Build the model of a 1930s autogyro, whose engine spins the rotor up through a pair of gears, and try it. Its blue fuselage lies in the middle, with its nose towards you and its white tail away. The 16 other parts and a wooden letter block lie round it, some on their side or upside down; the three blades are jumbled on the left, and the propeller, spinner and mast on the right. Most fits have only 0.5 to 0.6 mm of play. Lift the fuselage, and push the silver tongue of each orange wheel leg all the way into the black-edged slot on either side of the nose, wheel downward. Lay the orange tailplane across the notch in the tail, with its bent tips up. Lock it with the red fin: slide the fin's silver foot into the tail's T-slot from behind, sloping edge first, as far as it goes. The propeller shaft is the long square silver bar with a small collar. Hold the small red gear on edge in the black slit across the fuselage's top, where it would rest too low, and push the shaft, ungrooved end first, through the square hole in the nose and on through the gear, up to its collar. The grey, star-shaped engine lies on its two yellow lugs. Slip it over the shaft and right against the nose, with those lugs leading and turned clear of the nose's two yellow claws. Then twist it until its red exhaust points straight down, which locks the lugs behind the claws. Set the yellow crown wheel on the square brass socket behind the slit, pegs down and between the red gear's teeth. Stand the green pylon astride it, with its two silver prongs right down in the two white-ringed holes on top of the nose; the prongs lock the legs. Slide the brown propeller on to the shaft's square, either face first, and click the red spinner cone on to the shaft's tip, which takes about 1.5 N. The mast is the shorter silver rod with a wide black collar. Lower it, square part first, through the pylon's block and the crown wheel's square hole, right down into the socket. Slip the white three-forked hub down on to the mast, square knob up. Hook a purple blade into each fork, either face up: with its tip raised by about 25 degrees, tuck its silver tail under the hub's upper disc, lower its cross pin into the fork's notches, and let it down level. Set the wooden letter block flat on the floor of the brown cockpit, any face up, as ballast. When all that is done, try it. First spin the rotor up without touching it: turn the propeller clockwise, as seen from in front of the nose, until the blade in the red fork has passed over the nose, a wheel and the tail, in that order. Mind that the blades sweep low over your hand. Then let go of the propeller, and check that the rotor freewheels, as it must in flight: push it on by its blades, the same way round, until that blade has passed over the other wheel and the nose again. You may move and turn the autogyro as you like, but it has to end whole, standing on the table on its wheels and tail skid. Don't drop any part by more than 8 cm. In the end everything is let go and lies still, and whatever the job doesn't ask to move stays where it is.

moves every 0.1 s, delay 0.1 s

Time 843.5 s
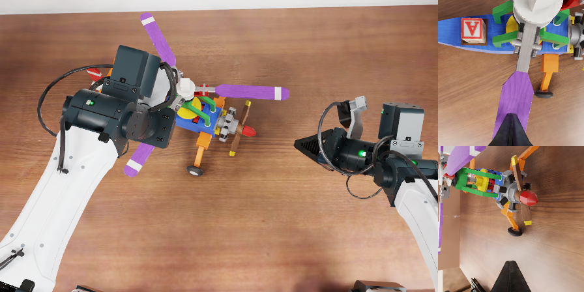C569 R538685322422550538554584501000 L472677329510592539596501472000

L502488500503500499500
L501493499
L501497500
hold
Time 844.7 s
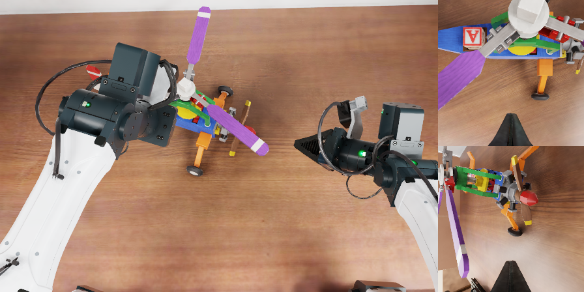C569 R538685322422550538554584501000 L472674329511590541596501472000

hold
hold
L491490511500497500500
L482479522500494500500
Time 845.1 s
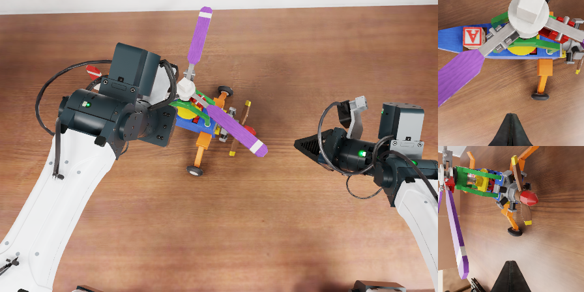C569 R538685322422550538554584501000 L472673329511591541596501472000

L478487530501492500500
L477502529500492500500
L480514522498493501500
L484512520498495500500
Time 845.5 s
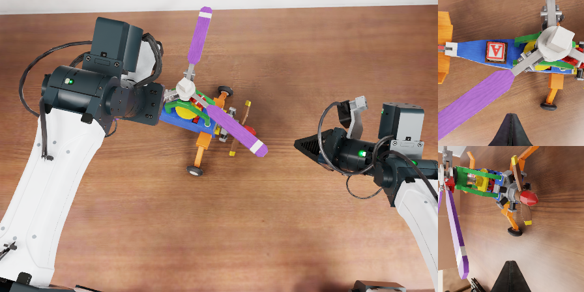C569 R538685322422550538554584501000 L466669337508590543598501480000

L487511517499496500500
L490511514500497500500
L492512511
L492514509499498500500
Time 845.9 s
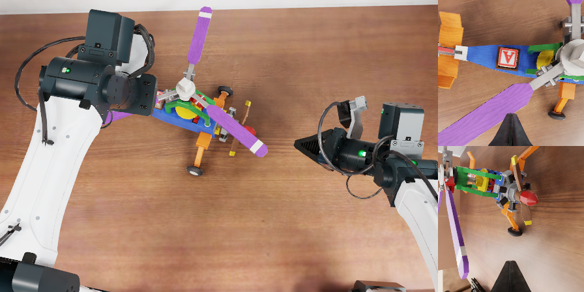C569 R538685322422550538554584501000 L463670341506590544599501484000

L492516508498498500500
L492519507497498500500
L492520506497498501500
L493519504497498501500
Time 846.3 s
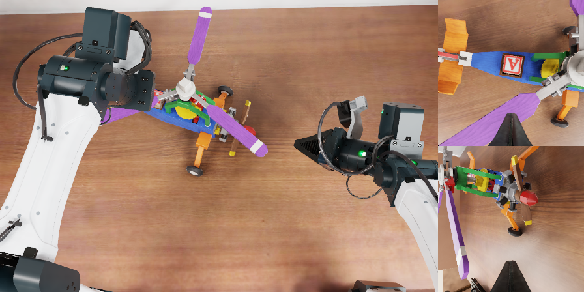C569 R538685322422550538554584501000 L462671343506589545599501485000

L494518502496499501500
L494519500495499501500
L494519500495499501500
L494517500496499501500
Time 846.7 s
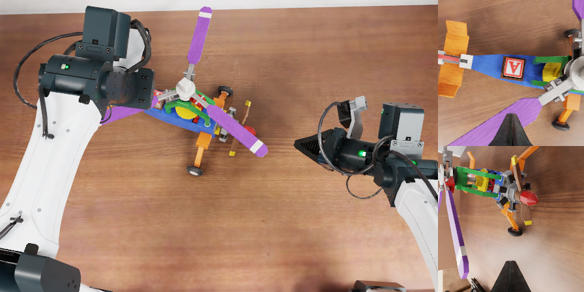C569 R538685322422550538554584501000 L462671344506589546599501485000

L494516499496499501500
L496514499497499501500
L498510499
L499505500
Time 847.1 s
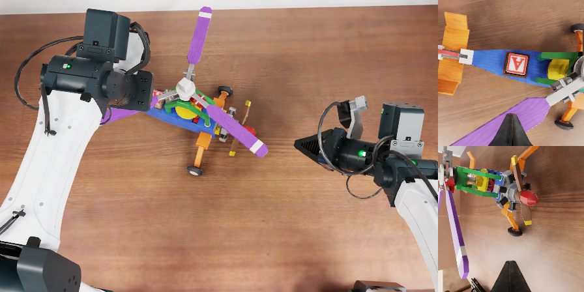C569 R538685322422550538554584501000 L461675344505590543599501486000

hold
hold
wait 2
L498503513500499500500
L496506525
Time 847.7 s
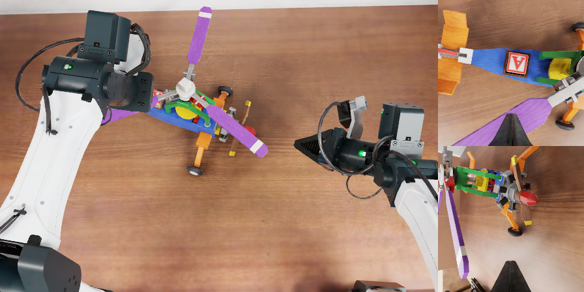C569 R538685322422550538554584501000 L461676344505590542599501487000

L497512524
L500512517503499499500
L502510502503500499500
L501517490
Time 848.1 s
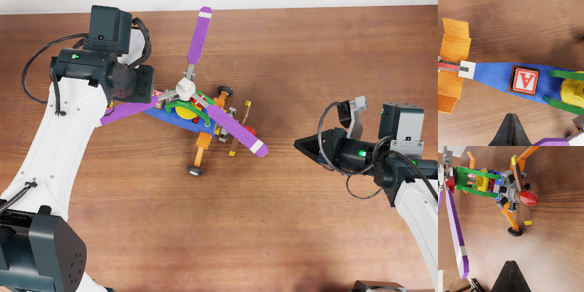C569 R538685322422550538554584501000 L459683351504590542599501489000

L503509478500502500500
L506496471502503500500
L512485468505505499500
L517481468506507499500
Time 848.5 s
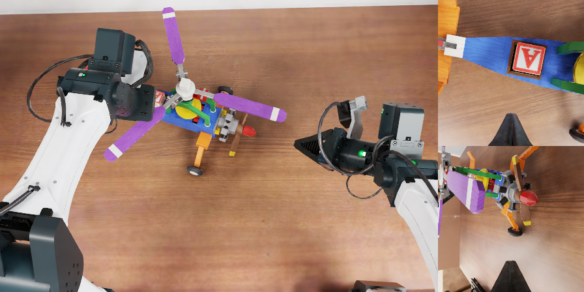C569 R538685322422550538554584501000 L459689342504592539599501488000

L521485471504508499500
L522488475503508499500
L520491480503508499500
L518491483503507499500
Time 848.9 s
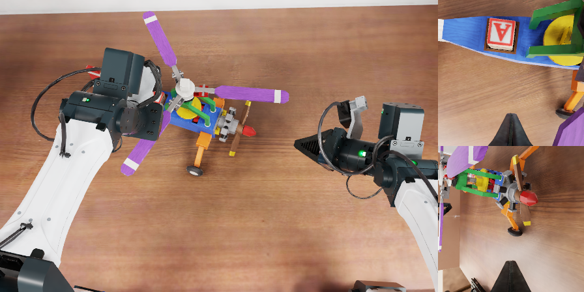C569 R538685322422550538554584501000 L464688335507591540598501481000

L518490486503507499500
L519488488503507499500
L516479490503506499500
L513470491503505499500
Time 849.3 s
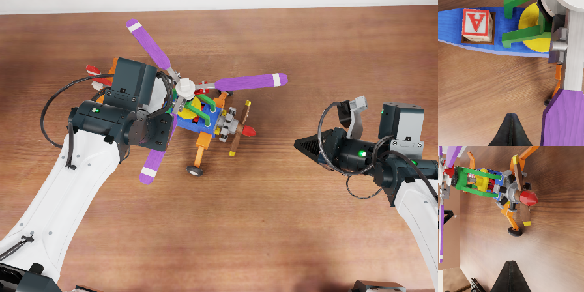C569 R538685322422550538554584501000 L469688331509592539597501475000

L509458495504503499500
L508445502507502498500
L507453504507502498500
L506468504507502498500
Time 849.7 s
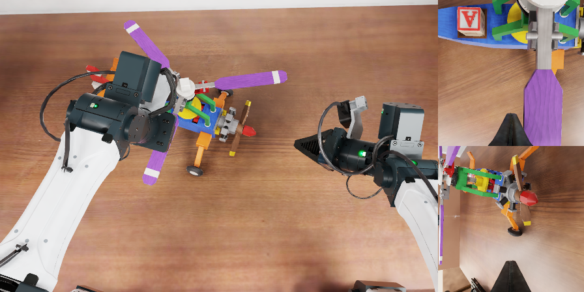C569 R538685322422550538554584501000 L471679329509592538596501473000

L505479501505502498500
L505482500504502498500
L505482500504502499500
L505482500505501499500
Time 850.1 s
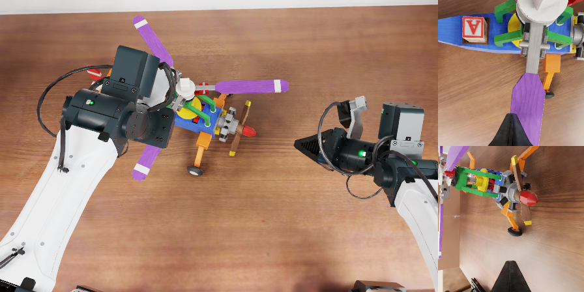C569 R538685322422550538554584501000 L471678329509592538596501473000

L504485501504501499500
L502489500503501499500
L501493500
L500498499
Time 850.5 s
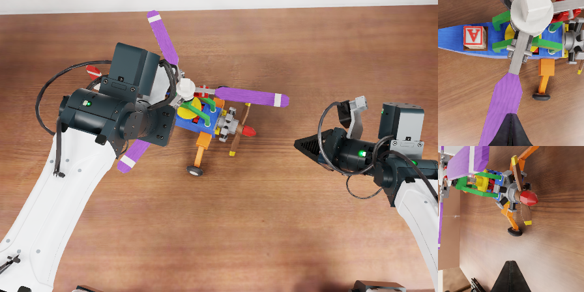C569 R538685322422550538554584501000 L472675329511591541596501472000

hold
hold
hold
hold
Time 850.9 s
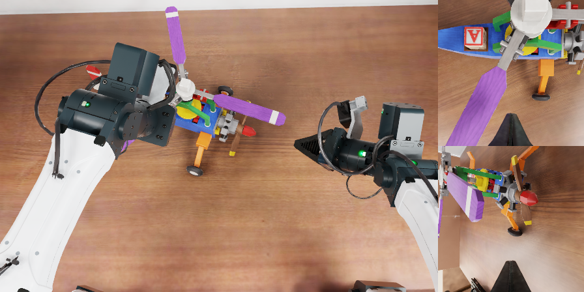C569 R538685322422550538554584501000 L472674329511590541596501472000

hold
hold
hold
hold
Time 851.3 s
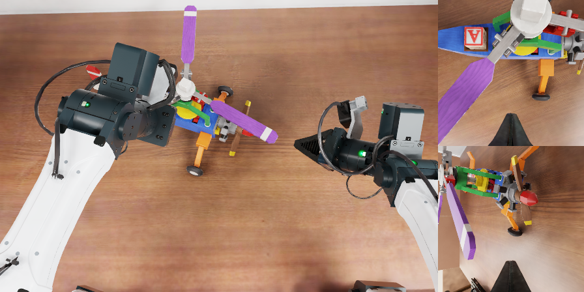C569 R538685322422550538554584501000 L472674329511590541596501472000

hold
hold
hold
hold
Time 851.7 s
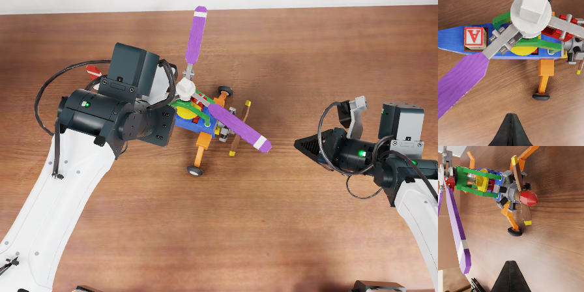C569 R538685322422550538554584501000 L472674329511590541596501472000

hold
L488490504497496501500
L477480508493492501500
L472485516493490501500
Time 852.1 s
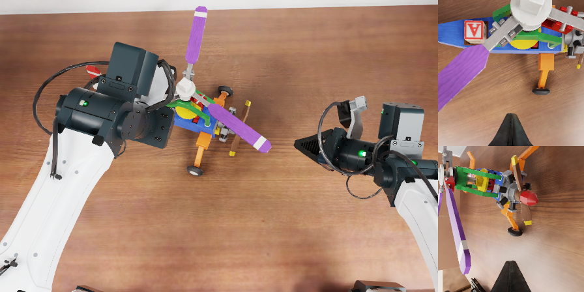C569 R538685322422550538554584501000 L470672327510592539596501473000

L472501520493490501500
L477514514491492501500
L484513511493494501500
L489512509495495500500
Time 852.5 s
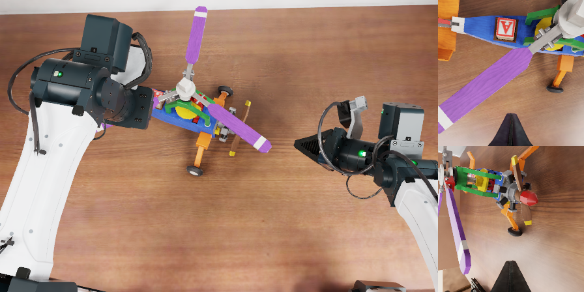C569 R538685322422550538554584501000 L462669331504594533598502483000

L491513508496496500500
L491514507495496500500
L491515507495496500500
L492515507495496500500
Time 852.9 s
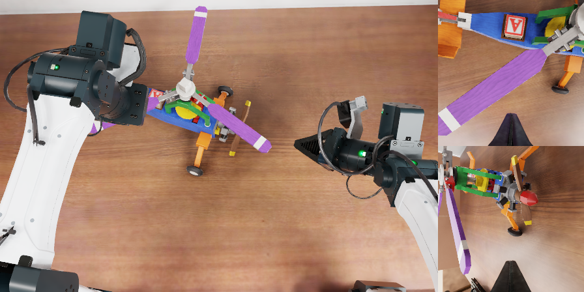C569 R538685322422550538554584501000 L459671332503595531599502485000

L492515507496496500500
L492515507496496500500
L493513506496497500500
L494512505497497500500
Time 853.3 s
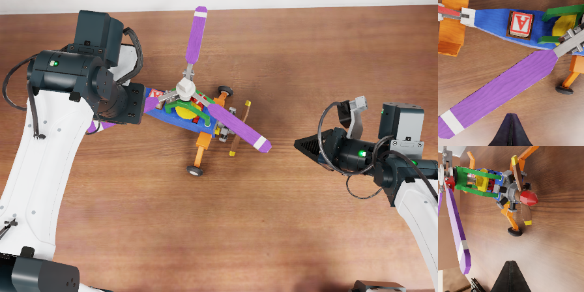C569 R538685322422550538554584501000 L457673333502596529599502487000

L496511505497498500500
L496510505497498500500
L496510505497498500500
L496510505497498500500
L498507504
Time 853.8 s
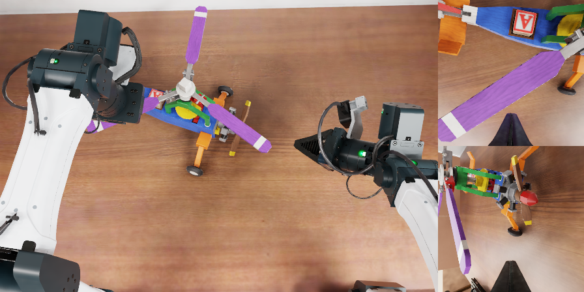C569 R538685322422550538554584501000 L456674333501596527599502488000

L499503502
hold
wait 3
L496488514501498500500
L491476527501496500500
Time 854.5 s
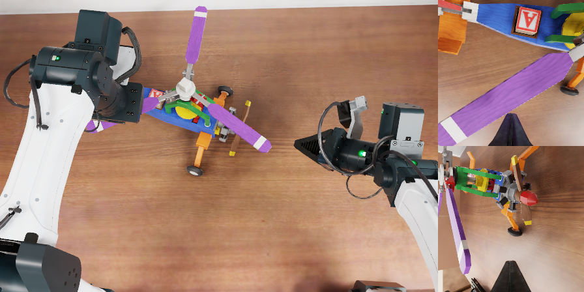C569 R538685322422550538554584501000 L456674335501596526599502489000

L490494530500496500500
L492518527500496500500
L495525514498498500500
L497529504497499500500
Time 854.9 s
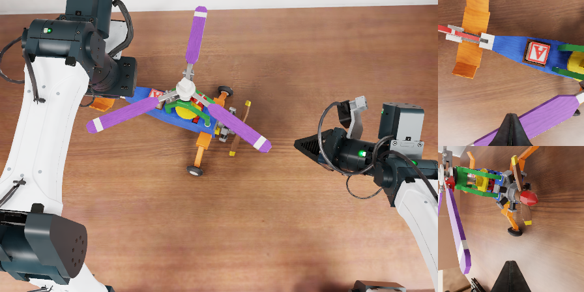C569 R538685322422550538554584501000 L453673346500595530600502494000

L499533496496499500500
L501535489495500500500
L502532483496500500500
L505520473497502500500
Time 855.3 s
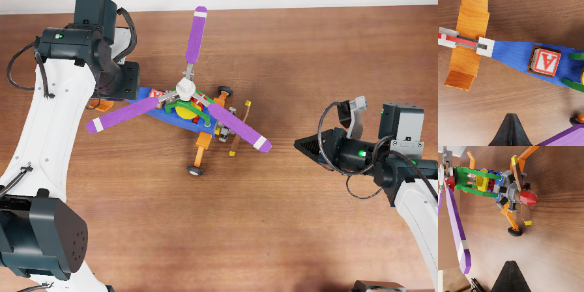C569 R538685322422550538554584501000 L452682347500596528600502494000

L508507465499503500500
L513495461501505500500
L519493460502507499500
L524497461500509500500
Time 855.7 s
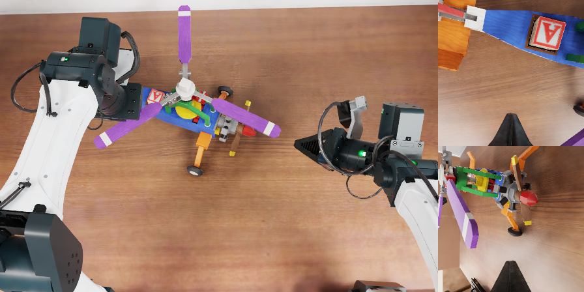C569 R538685322422550538554584501000 L455686337501596527600502491000

L526501462499510500500
L524502469499509500500
L519502474499508500500
L516502478500506500500
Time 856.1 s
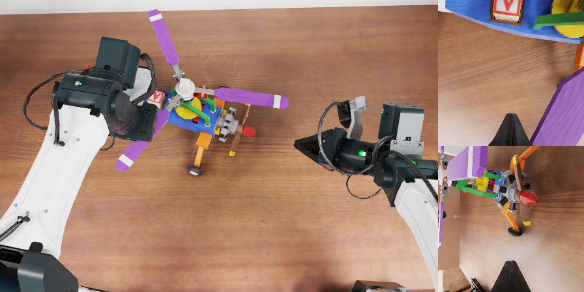C569 R538685322422550538554584501000 L461685329503596526598502482000

L516503479499506500500
L516502480499507500500
L516501481499507500500
L513492482499506500500
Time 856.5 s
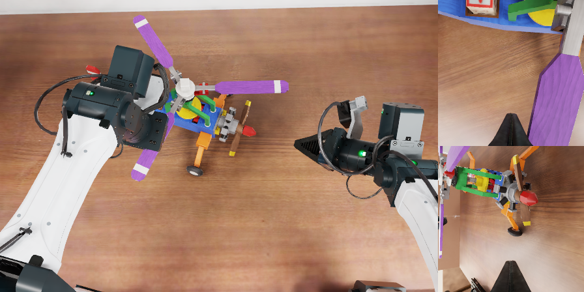C569 R538685322422550538554584501000 L466685326505596526597502476000

L512484483499505500500
L507471487500503500500
L506459495503502499500
L504468498504501499500
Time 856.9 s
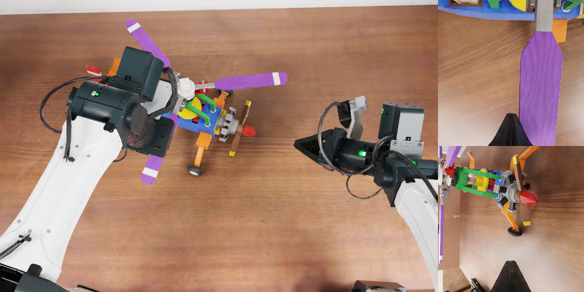C569 R538685322422550538554584501000 L469681322505597523596502472000

L504483497
L503495494
L502497494
L502497494
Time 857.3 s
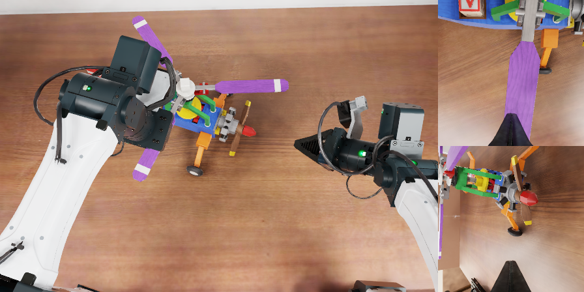C569 R538685322422550538554584501000 L469675323506596526596502472000

L502497494
L501496495
L500497496
L500497498
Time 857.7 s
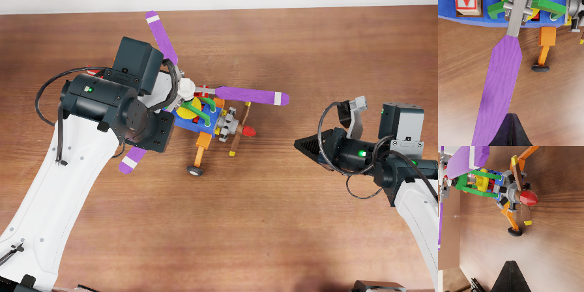C569 R538685322422550538554584501000 L470675322506596525596501471000

hold
hold
hold
hold
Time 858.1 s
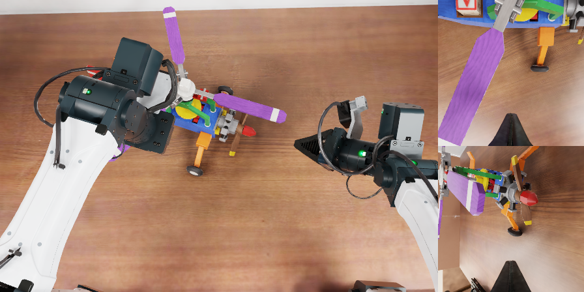C569 R538685322422550538554584501000 L470674322506596526596501471000

hold
hold
hold
hold
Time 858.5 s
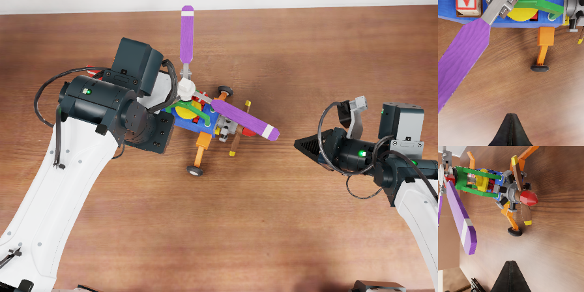C569 R538685322422550538554584501000 L470674321506596526596501471000

hold
hold
hold
hold
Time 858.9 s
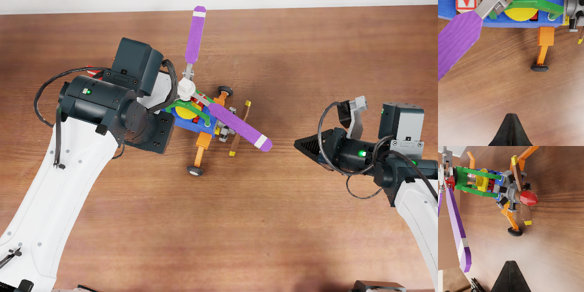C569 R538685322422550538554584501000 L470674321506596526596501471000

hold
L493490513500497500500
L487479527500494500500
L485485539501493500500
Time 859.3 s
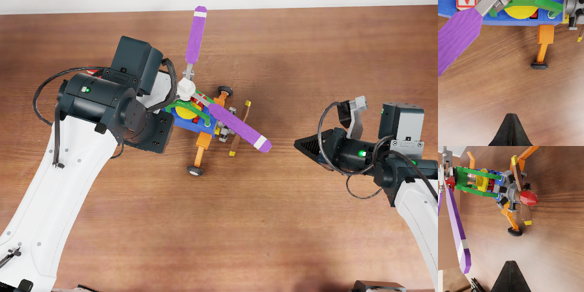C569 R538685322422550538554584501000 L470672322506596526596501472000

L484500538500493500500
L485511529498494500500
L488510523498495500500
L490509520500497500500
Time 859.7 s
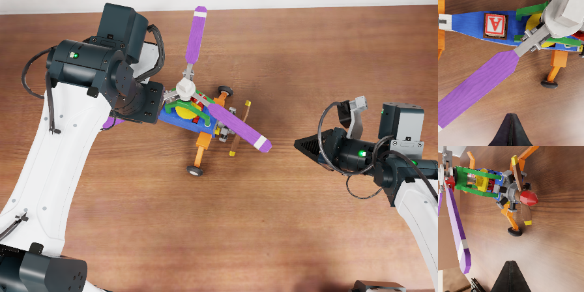C569 R538685322422550538554584501000 L465670332504596526598501480000

L492509517500497500500
L493511516
L494511515
L494510515
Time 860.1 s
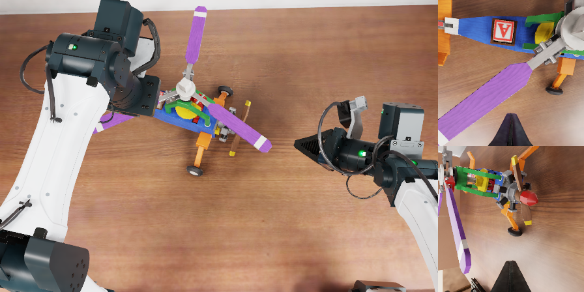C569 R538685322422550538554584501000 L464672336503597526598501482000

L494510514500498500500
L494510514
L494510512
L495508510
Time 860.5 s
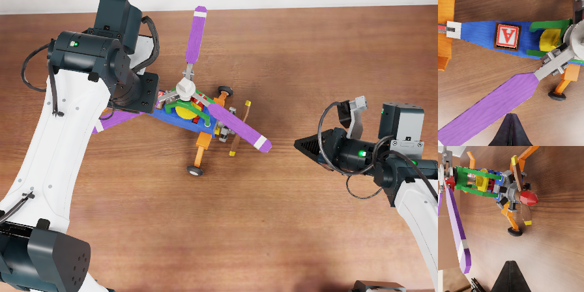C569 R538685322422550538554584501000 L463674338503596526599501484000

L495507508
L496507507
L496507507
L496507507
L496507507
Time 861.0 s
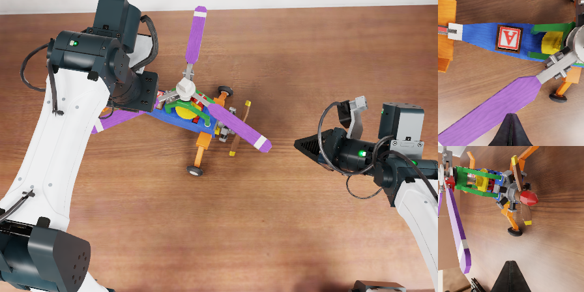C569 R538685322422550538554584501000 L462674339503596527599501484000

L497506505
L499503503
hold
hold
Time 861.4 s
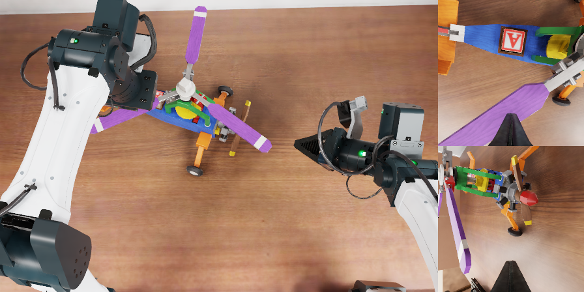C569 R538685322422550538554584501000 L461676340502597526599502485000

hold
L490488507500496500500
L479476513500493500500
L474491516501492500500
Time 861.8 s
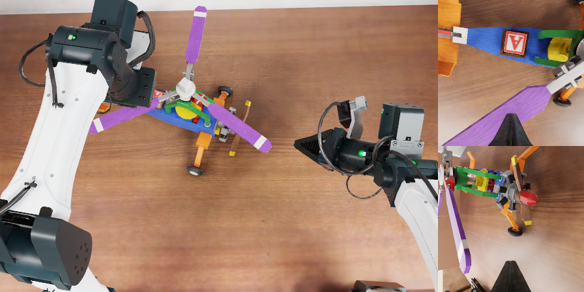C569 R538685322422550538554584501000 L459672342502597525599502487000

L477513515501492500500
L487522507499495500500
L494531497495498500500
L498532495495499500500
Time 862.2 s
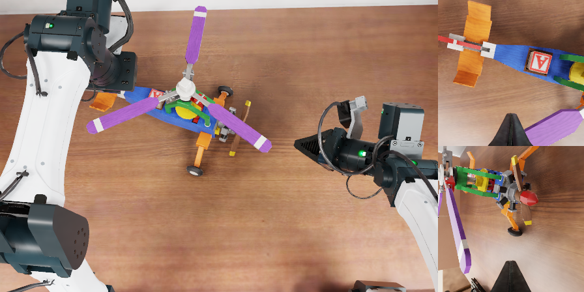C569 R538685322422550538554584501000 L453675348500595530600502494000

L499533491496499500500
L500531488496500500500
L502521477497501500500
L504508471
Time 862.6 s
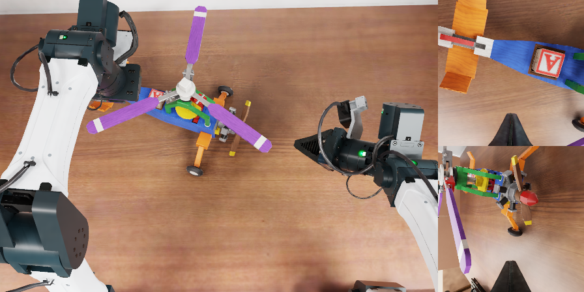C569 R538685322422550538554584501000 L452685347500596526600502494000

L509497464501503500500
L513491463502504499500
L519493462501507499500
L522496463501508500500
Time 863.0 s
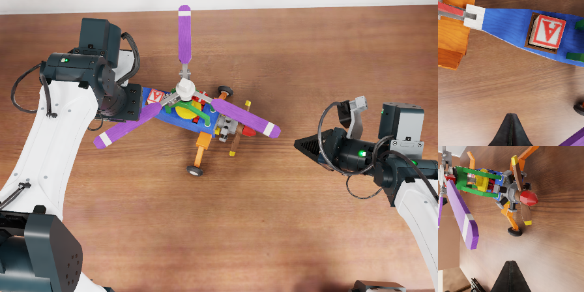C569 R538685322422550538554584501000 L454687338500597526600502492000

L523498466500508500500
L523498470500508500500
L519499475500507500500
L516500478500506500500
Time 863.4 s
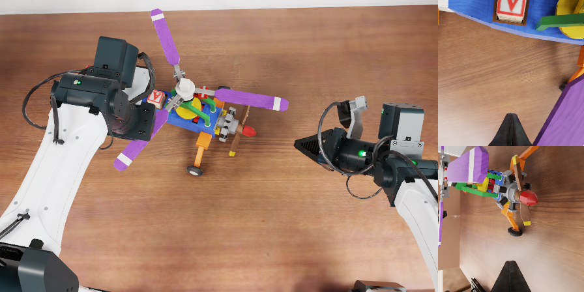C569 R538685322422550538554584501000 L461686330503597526599502483000

L515500480500506500500
L515499482500506500500
L516498483500506500500
L515498483500506500500
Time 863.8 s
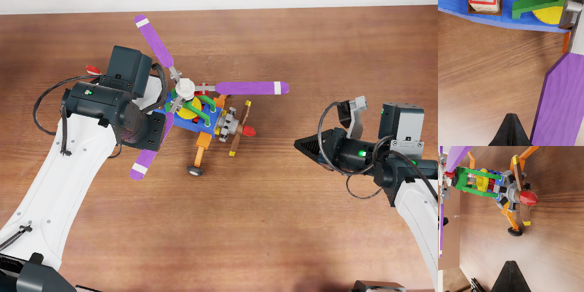C569 R538685322422550538554584501000 L466686326504597526597502477000

L512489483500505500500
L509480484500504500500
L506468488
L505457496503502499500
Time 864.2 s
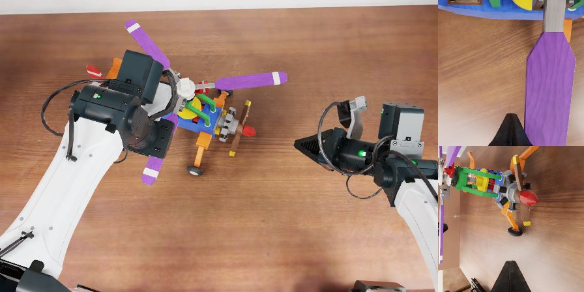C569 R538685322422550538554584501000 L469684322505597522596502472000

L504467498504501499500
L504483498503501499500
L503494495
L503495494
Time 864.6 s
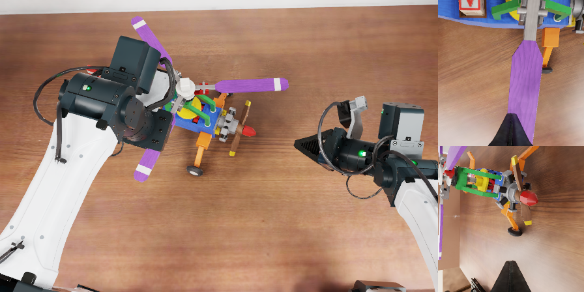C569 R538685322422550538554584501000 L469676323506597525596502472000

L503495494
L503495494
L502495496
L501495497
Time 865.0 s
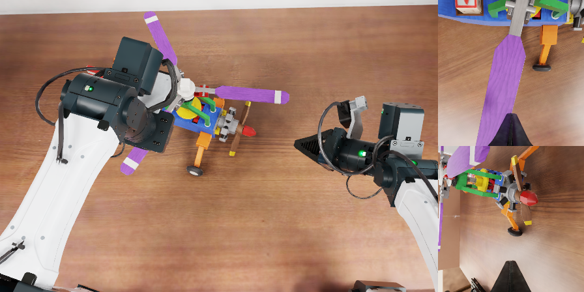C569 R538685322422550538554584501000 L470676322506597524596502471000

L500495498
L500496499
hold
hold
